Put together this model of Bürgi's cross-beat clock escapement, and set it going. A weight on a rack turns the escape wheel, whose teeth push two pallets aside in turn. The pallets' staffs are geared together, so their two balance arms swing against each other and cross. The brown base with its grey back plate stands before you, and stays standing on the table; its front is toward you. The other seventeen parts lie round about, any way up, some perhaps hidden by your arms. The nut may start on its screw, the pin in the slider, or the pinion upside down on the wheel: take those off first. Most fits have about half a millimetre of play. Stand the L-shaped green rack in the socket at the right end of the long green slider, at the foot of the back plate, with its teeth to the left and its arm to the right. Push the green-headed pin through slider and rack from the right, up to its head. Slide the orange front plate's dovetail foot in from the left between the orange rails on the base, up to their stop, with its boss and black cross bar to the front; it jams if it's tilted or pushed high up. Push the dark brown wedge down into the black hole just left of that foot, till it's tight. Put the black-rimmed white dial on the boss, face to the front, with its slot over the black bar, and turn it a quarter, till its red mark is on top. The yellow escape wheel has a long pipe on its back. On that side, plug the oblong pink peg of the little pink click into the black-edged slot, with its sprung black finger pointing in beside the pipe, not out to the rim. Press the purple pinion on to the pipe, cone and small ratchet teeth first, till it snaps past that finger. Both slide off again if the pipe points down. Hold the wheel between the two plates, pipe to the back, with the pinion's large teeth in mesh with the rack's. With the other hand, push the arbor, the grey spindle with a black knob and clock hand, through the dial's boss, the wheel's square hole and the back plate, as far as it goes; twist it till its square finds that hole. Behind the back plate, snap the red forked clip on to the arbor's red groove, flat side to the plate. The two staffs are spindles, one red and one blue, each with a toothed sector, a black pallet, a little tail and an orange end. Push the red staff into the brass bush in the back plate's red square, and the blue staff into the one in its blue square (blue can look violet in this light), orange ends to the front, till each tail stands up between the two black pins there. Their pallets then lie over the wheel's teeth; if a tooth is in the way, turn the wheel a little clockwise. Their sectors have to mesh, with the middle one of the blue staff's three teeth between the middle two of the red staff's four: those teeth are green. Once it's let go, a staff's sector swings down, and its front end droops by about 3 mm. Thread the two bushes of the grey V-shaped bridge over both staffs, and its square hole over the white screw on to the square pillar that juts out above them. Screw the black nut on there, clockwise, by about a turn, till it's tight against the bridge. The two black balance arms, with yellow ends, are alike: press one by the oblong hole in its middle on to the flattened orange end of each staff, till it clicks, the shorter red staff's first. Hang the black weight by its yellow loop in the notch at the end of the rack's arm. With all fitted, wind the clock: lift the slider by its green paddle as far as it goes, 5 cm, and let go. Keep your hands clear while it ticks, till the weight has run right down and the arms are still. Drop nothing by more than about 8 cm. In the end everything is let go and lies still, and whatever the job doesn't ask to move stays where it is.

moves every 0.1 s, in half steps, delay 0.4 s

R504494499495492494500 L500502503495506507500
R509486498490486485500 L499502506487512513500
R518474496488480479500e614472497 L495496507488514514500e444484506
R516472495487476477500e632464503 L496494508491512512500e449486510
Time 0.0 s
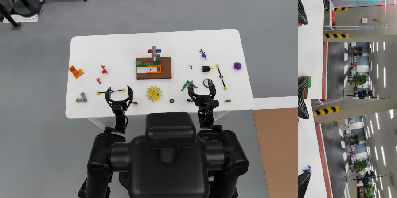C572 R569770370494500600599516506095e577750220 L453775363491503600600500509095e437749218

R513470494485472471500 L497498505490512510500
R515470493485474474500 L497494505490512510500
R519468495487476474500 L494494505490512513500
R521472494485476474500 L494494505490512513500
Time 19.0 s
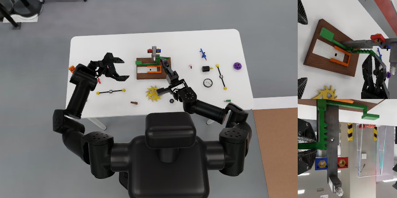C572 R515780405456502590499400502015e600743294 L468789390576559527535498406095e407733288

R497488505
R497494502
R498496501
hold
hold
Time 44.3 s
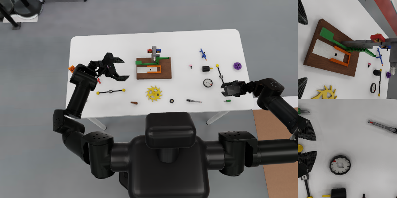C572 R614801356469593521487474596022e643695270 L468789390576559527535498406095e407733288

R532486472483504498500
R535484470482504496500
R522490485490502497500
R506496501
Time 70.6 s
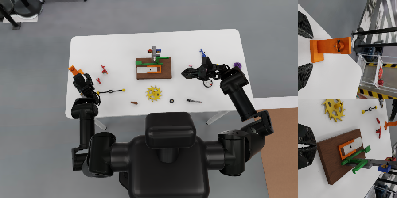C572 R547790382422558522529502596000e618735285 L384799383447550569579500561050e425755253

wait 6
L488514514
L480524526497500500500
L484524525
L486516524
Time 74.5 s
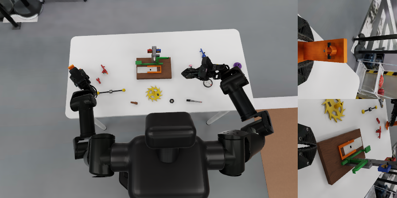C572 R547790382422558522529502596000e618735285 L377801392446552566578502563036e425754267

L606462508478518502490
L607468507481518502490
L607468510487518503490
L610476510491518502490
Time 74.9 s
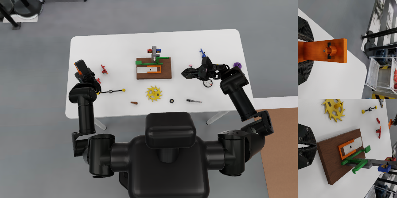C572 R547790382422558522529502596000e618735285 L394793390451564559583514554036e426753272

L607478510494518502490
L597484507497518500490e502494516
L583486508500516500490e486492508
L555494505501512502490
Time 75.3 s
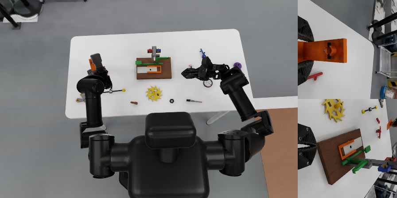C572 R547790382422558522529502596000e618735285 L416788391457570557589522541036e432753280

L553496506502510499490
L568496505506512498490
L589496509508516497490e493500495
L604502510511520494490e487500490
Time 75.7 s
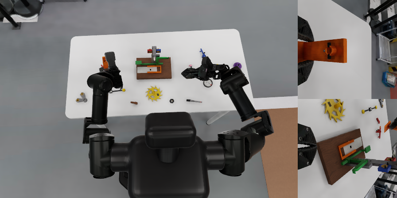C572 R547790382422558522529502596000e618735285 L433786392463571560593523530036e435753282

L604502512516522495490
L610508510520524490490
L609512509521522488490
L600516508523520487490
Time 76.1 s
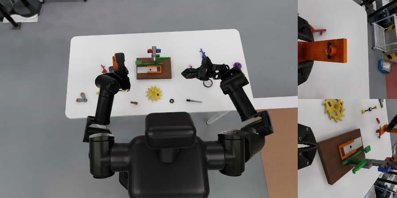C572 R547790382422558522529502596000e618735285 L450786394472568568596518522036e435754281

L597520507523522484490
L562542502514514489490
L533560497506508495490
L513560497
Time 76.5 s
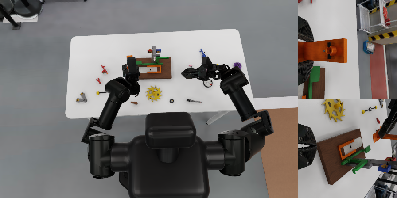C572 R547790382422558522529502596000e618735285 L472786398490557582599507508036e434755277

L503556495
L499532498
L500512497
hold
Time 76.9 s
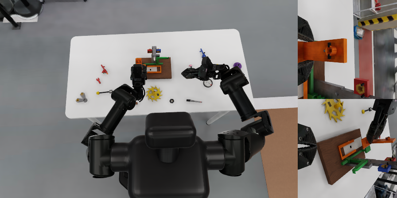C572 R547790382422558522529502596000e618735285 L481796399499551586600501501036e434756273

hold
L504500502502498499490
L508504504
L507508499
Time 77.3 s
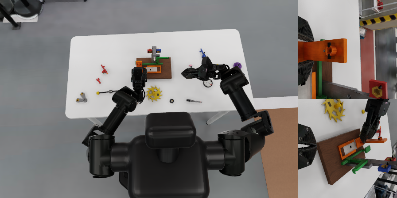C572 R547790382422558522529502596000e618735285 L481800398499551586600501501036e435757272

L502506499
hold
hold
hold
hold
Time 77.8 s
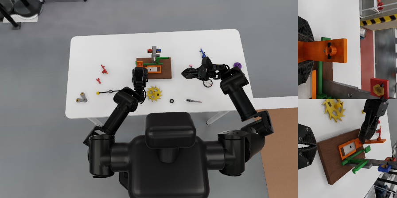C572 R547790382422558522529502596000e618735285 L482801399498551586600501502036e436757272

L500502500500498500514
L500502500500498500509
L500500500500500500507
hold
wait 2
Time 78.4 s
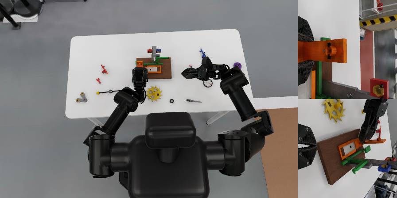C572 R547790382422558522529502596000e618735285 L482801399498550586600500502042e436757272

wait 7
L507500499
L513500500
L516500500
L514500502
L517500502
L520500502
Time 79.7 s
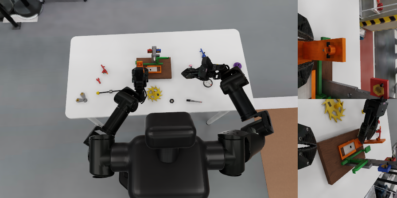C572 R547790382422558522529502596000e618735285 L483801398498551586600501502043e437757272

L530498502e505496516
L537498502e509496521
L541498503
L541498503
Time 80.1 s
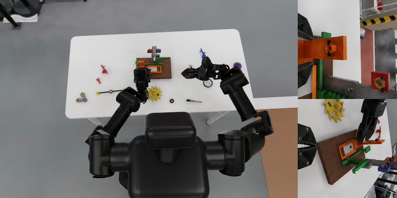C572 R547790382422558522529502596000e618735285 L486801399498551586600501502043e439757274

L542498502
L540498502
L524498501e500494520
L520498502e496492521
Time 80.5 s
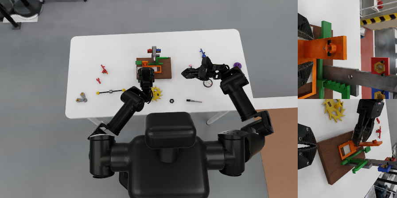C572 R547790382422558522529502596000e618735285 L493801399498551586600501502043e442757276

L519498505
L525498503
L518498501
L512496503
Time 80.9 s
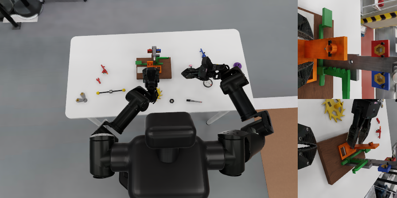C572 R547790382422558522529502596000e618735285 L499801399497551586600501502043e445757279

L514498502e495492519
L517498502e495490522
L514498504
L512498503
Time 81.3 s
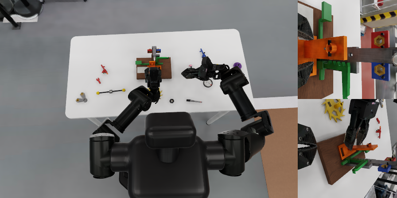C572 R547790382422558522529502596000e618735285 L502801399498551586600501502044e446756281

L510498503
L508496501
L506496501
L506496501
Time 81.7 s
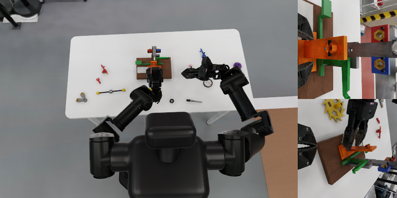C572 R547790382422558522529502596000e618735285 L505801399497551586600501503044e446756283

L506496501
L504496502
L504498502
L504498502
L503498500
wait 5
R489494493506492495524 L497494492
R477486487514484492524 L492488483
R467480480520478490519 L494480464
R463480476521474488507 L495476448
R458482472523472487500 L488476446497502500500e457498481
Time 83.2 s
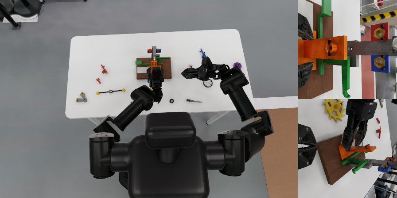C572 R547790381422559522527500596004e618735285 L505801399498550586600501502045e446756282

R457484471523472487500 L480476452496504498500e446494484
R454486467521472488500 L471474472495510497500
R454488465523472490500 L466478483491514495500
R453490463523470490500 L453478496491512495500
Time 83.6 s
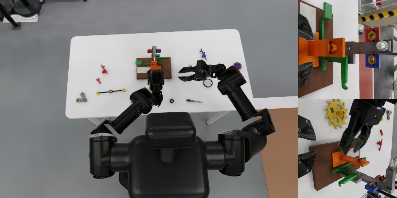C572 R539786377424563518509483598023e619734285 L506795390500551586600499501045e440756279

R455492462521470488500 L459476497492512493500
R453492463521472491500 L458474498493512495500
R452492462522472493500 L458476498493512495500
R453494460522472493500 L456474499493512495500
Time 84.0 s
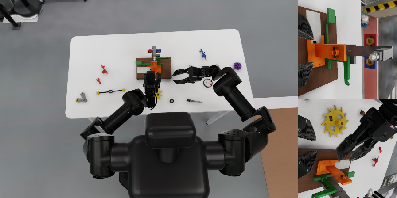C572 R530784370426566513487468594023e619733286 L502790385512556582599493490045e429753278

R452492459522470493500 L456474496492514493500
R451494460522470493500 L455474497492514493500
R451494460522470493500 L453474499493512495500
R451494457523470494500 L456474499493512495500
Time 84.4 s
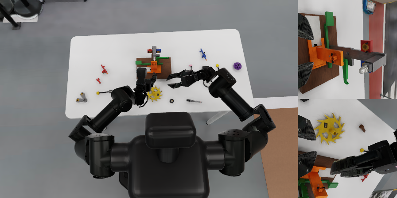C572 R522782363429570509466455583023e619733287 L497785383525559577597486479045e418747277

R452494459522470495500 L456476499493512495500
R452496459522470495500 L456476499493512495500
R453496460523472497500 L456478499492512496500
R455496459523470497500 L454480500492512496500
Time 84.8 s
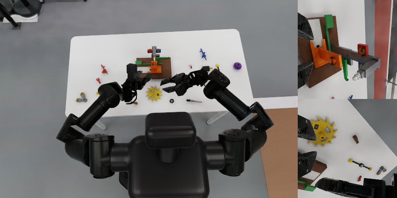C572 R514782356431572507449446567023e617733289 L492780381537561570593478470045e409740277

R455496459523470497500 L453478502492512493500
R455496462523472497500 L452478500491512495500
R456498461523470497500 L452478500492512496500
R459498464523470500500 L454476500493512495500
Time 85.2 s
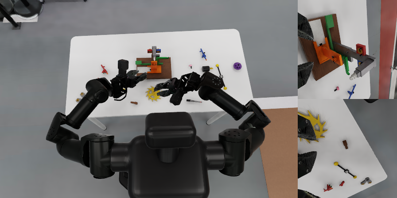C572 R504782347433574504434438542023e614734291 L486774378550562560586470459045e400732278

R460498465523470500500 L453478499491512495500
R463502466523470497500 L454476500491512495500
R461500467523470497500 L454474503492512493500
R462502468523470500500 L453476502492512493500
